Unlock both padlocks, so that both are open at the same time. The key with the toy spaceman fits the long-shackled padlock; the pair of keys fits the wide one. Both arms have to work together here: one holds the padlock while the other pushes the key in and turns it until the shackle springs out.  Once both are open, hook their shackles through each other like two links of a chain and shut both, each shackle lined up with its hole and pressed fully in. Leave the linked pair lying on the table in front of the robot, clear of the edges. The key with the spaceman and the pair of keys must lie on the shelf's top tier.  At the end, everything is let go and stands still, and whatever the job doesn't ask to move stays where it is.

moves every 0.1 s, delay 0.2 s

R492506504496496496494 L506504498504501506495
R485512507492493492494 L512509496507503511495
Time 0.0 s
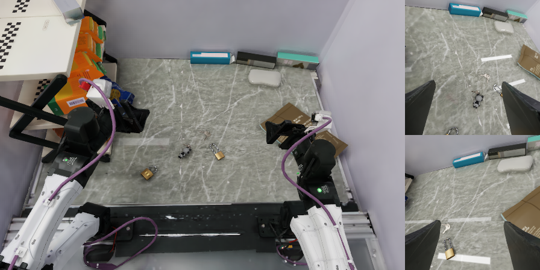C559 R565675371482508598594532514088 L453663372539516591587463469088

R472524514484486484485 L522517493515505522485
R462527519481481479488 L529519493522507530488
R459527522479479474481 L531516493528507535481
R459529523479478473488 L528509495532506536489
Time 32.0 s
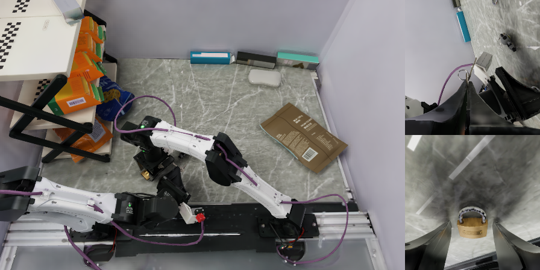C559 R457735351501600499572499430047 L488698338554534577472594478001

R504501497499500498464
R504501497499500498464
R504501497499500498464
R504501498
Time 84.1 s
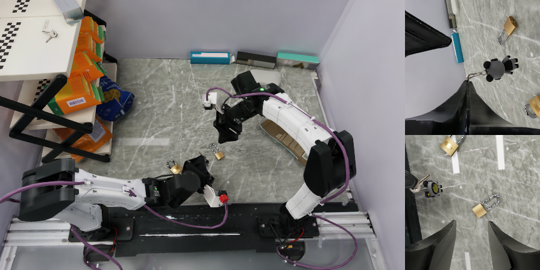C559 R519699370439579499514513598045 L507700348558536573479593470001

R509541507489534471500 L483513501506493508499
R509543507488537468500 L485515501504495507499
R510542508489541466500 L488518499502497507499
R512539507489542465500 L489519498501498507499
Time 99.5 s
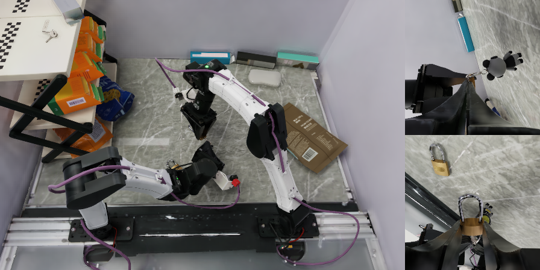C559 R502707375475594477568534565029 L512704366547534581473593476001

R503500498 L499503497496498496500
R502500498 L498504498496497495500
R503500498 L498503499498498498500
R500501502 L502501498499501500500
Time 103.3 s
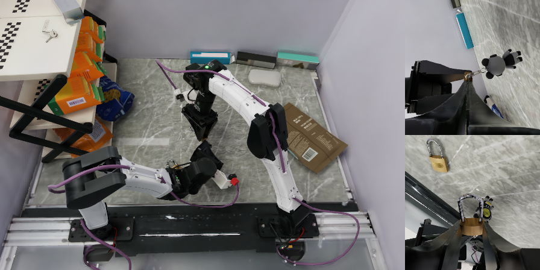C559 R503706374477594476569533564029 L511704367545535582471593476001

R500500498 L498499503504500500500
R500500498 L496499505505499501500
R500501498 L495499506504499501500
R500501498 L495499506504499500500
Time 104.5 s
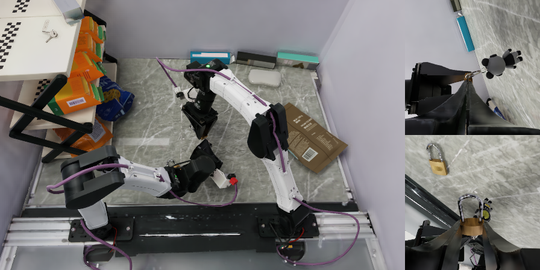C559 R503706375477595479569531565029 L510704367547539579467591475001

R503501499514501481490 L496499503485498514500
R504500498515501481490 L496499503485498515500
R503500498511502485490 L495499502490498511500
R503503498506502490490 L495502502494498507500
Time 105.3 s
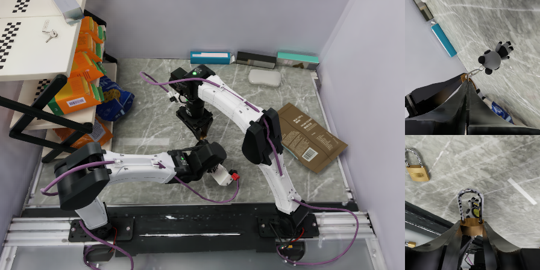C559 R503706375497600497572505569029 L510703367538562569452577457001

R503502499501501496490 L497501505
R503502499 L497501504
R502502499 L497501504
R502503499 L497501504
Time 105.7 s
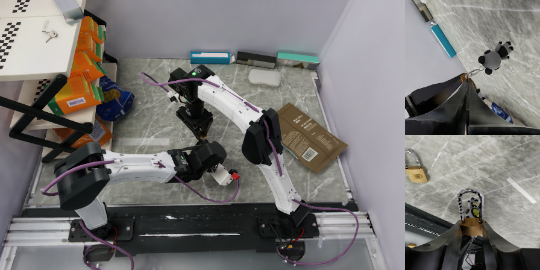C559 R503706375498600499573502568029 L510703367538562568452576457001

R502502499 L497501504
R502502499 L497501503
R501502498 L497501502
R501502498 L497501502
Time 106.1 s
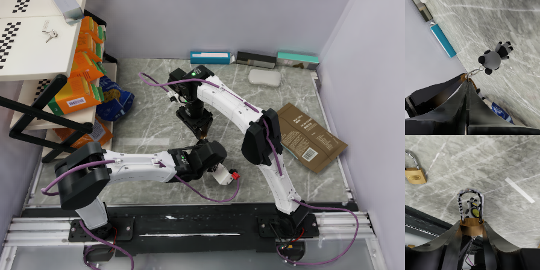C559 R503706375499600500573501568029 L510703367538562568452576457001

R501502498 L497501502
R501502498 L497501502
R501502498 L497501502
R501501498 L497500502
R502500498 L497500502
R502500498 L497499502
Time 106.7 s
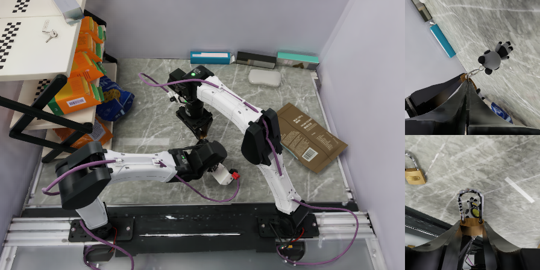C559 R503706375499600499573501568029 L510704368538563568452576457001

R502500498 L497500501
R502500498 L497499501
R502500498 L497499501
R502500498 L497500501
R502500498 L497500501
R502500498494500505490 L498500501506499495500
R502500498489500511490 L498500500511499489500
R500500497484500516490 L499500499515500483500
R501499493479499519490 L501498496515502480500
R502497492481498517490 L504495493512505480500
R502497492484497515490 L507495489508508481500
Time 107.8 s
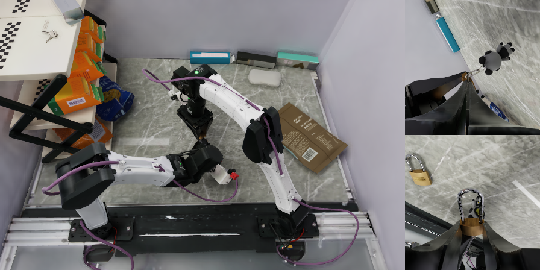C559 R502707376488599490573515566029 L509705369541549577463586465001

R502498492489497510490 L509495488504506486500
R503498493492497506490 L510496488500504490500
R504499494495497503490 L512497487500504494500
R503499495496498502490 L513497487500503496500
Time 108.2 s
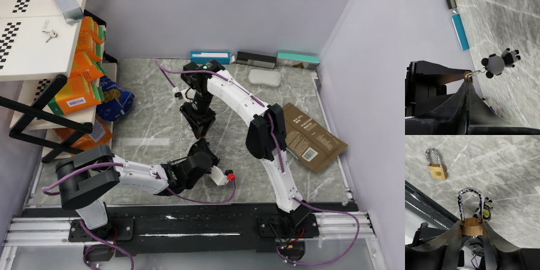C559 R502707375477595480570531564029 L508704369547538580473592472001

R503500496497498501490 L514498486501506497500
R503500498 L515498485501508497500
R503501500 L516498485499510496500
R502501500 L517498483497511495500
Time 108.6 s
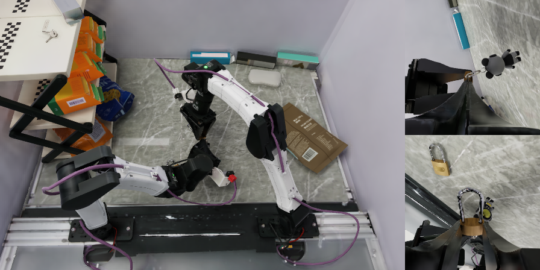C559 R502706374476594477569533564029 L509704367546536581475593472001

L518498482496509494500
R501502501 L520498480496508494500
R500501502 L520497480496508495500
R499500504 L520497481498507497500
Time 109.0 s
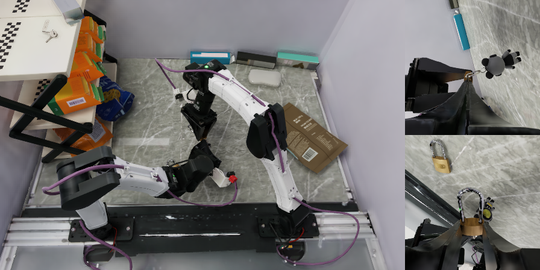C559 R503706373477594474569535564029 L510704367547536580477593472001

R499500505503500501490 L521498481499506499500
R498500506503500501490 L521498482499506500500
R497501508504501501490 L521499483499507499500
R497500508504501501490 L520498484498508499500
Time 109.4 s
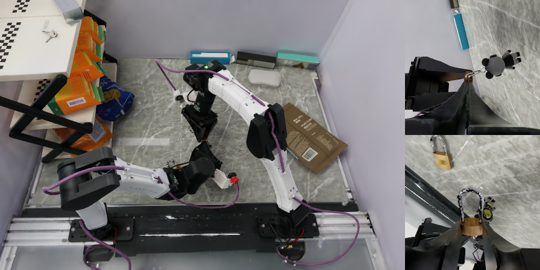C559 R504706372477593472569536563029 L510703365545535582478593472001

R497500508504501501490 L520498484498509498500
R497500507504501501490 L520498484498510498500
R497500507504501501490 L520499484498510498500
R497500507504501501490 L518498486498509498500
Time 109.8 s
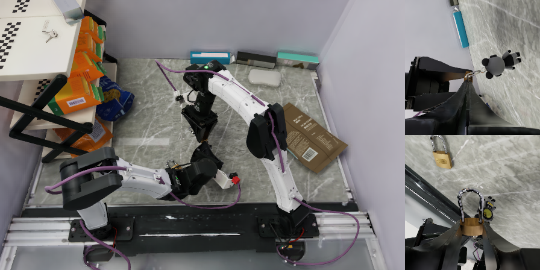C559 R504706372477593472569536563029 L510703365545536582478593472001

R498500506503500501490 L515499489498508498500
R498500506503500501490 L512499493499506499500
R498498501 L508501496499505500500
R498497495 L503505498498504501500
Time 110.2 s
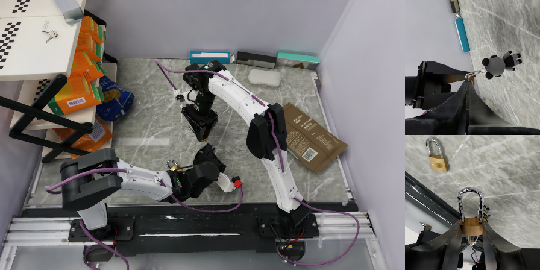C559 R504707375478595477569532565029 L514702362549534580479594473001

R499496493497500501490 L500507499498503502500
R499496493497500501490 L498507499
R499496493497500501490 L497506500
R499496493497500501490 L495506501
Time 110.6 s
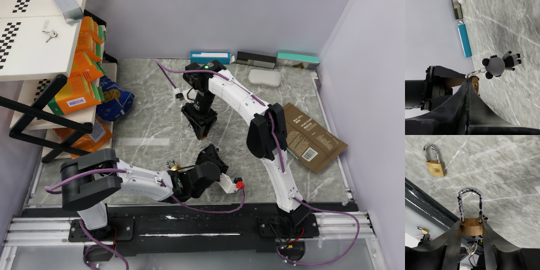C559 R503707376477595478569531565029 L516701361552534578479594473001

R499496494497500501490 L495505501
R499497495 L495505501
R499497496 L495505500
R499498498 L495505500
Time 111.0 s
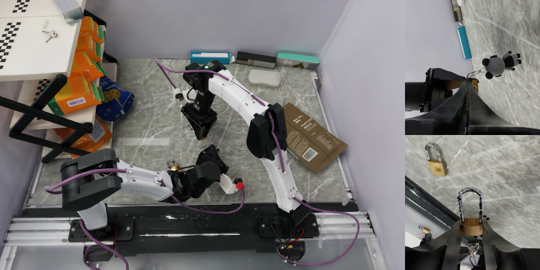C559 R503707375477594476569533565029 L516702361553534578478594473001

R499498500 L496505500
L497503500
L498502500
hold
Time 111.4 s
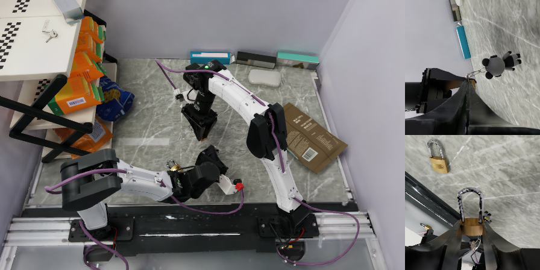C559 R503706374477594475569534564029 L516703361552535578477593473001

hold
hold
hold
hold
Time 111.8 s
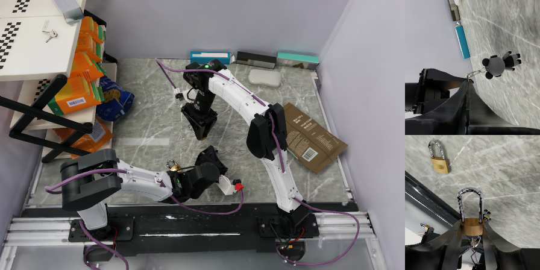C559 R503706374476594476569534564029 L515703361552536577477593472001

L495493491
L491487482
L479473471
L472460463501499497500
L461452473502498497500
L452452487503496497500
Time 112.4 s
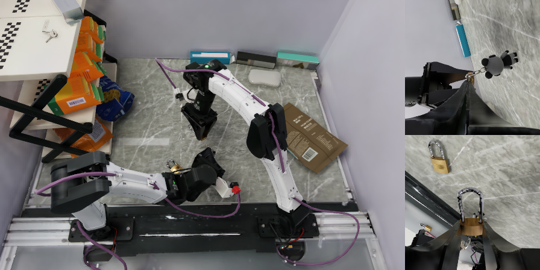C559 R503706374476594476569534564029 L511697355554536576476593473001

L446458506503495499500
L445462515503496501500
R500501500503498500490 L449466522503496503500
R501501501505497500490 L457469521503499504500
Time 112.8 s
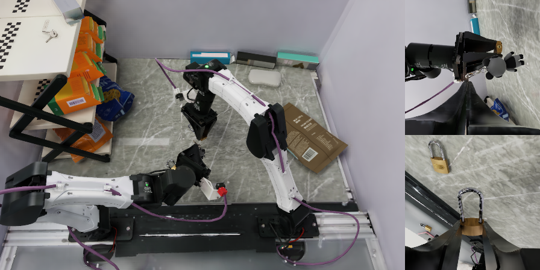C559 R503706374476594476569534564029 L497678352555527579486596476001

R502500502512493499490 L462468518502501505500
R504499504519489499490 L464461519502502504500
R504494507526485500490 L465449519502501502500
R502486510531483502490 L467438518503500499500
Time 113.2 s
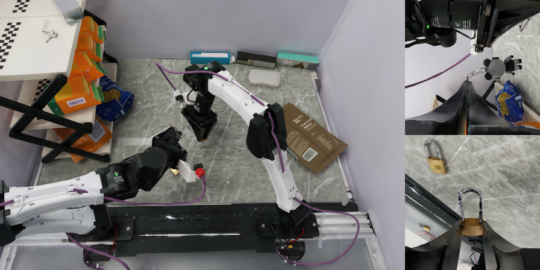C559 R504710373480595476568531567029 L480669360549526583486597478001

R502483516533483503490 L470435516503499499500
R502485519533483502490 L471438516502498500500
R502489520533483501490 L473438515501497501500
R501491520533483501490 L474438515501496501500
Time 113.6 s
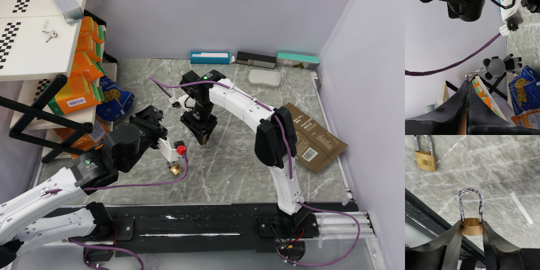C559 R505708372482598494555515582029 L467649367544521587491598481001

R501490519533484501490 L476437515500494502500
R500487521534484502490 L477439516499493502500
R499484523535484502490 L477441516498492503500
R498483523535484503490 L476441516498491502500
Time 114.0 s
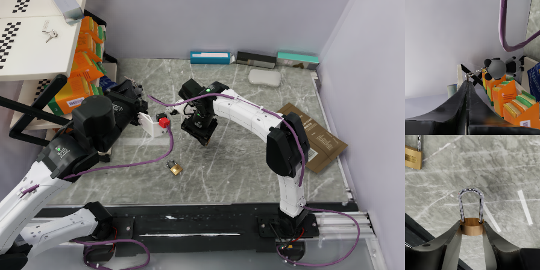C559 R507710372482598512540497592029 L456627371536516592495599485001

R497483523535484503490 L471443515499490502500
R497482523535484503490 L468445516498488502500
R497481524536484503490 L456454518498485502500
R496479524537484503490 L449461520498483501500
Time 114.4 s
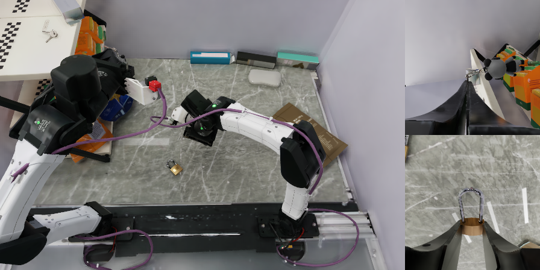C559 R508711373478593530523475594029 L446609377523517596496599483001

R495477524538484504490 L438479523496481502500
R494475524538484504490 L434490525495480501500
R494473525539484505490 L431498526495480501500
R494471524539484506490 L431500527497480500500
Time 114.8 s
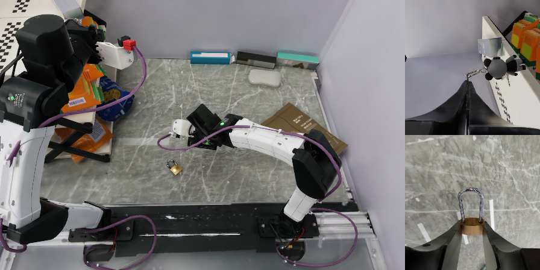C559 R509712374471584546506454588029 L425597383499518598500598482001

R494470523540484506490 L431499528498481500500
R493468522540483506490 L430496529499480500500
R491465521540484507490 L443502525499484500500
R491463520539485507490 L456511520498488499500
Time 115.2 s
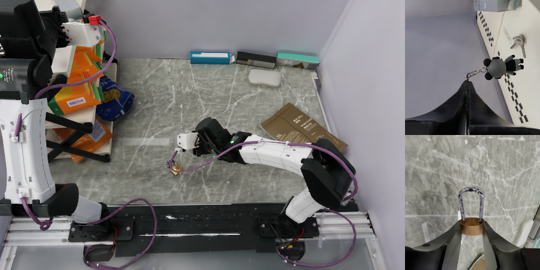C559 R510713377461571559489433574029 L400599390473523594506597478001

R492461519538485508490 L476522510495494498500
R493459518537485509490 L487524505495497498500
R493459515536485510490 L495524501495499497500
R494458515534486510490 L500519494497499497500
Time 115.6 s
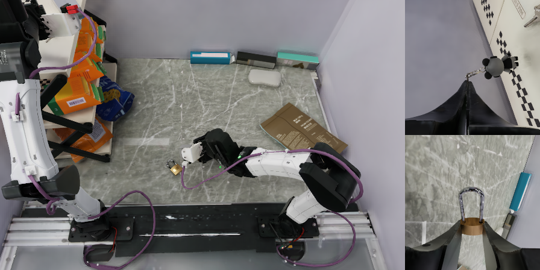C559 R509714378450556566477418552029 L388606394463530588510595471001

R495460513529490510490 L502510489499499497500
R495464511523493509490 L502507487500499497500
R496469508517496508490 L501511486499498496500
R499473506513499508490 L500519485496498495500
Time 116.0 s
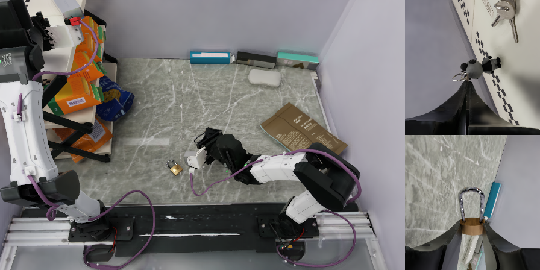C559 R508710381439541568474409532029 L388613392463536585511593466001

R501478505510500507490 L500520487495498495500
R503483505508501506490 L499523490493498495500
R504485504507502505490 L500519496495498496500
R504486504506502505490 L500513499497499496500
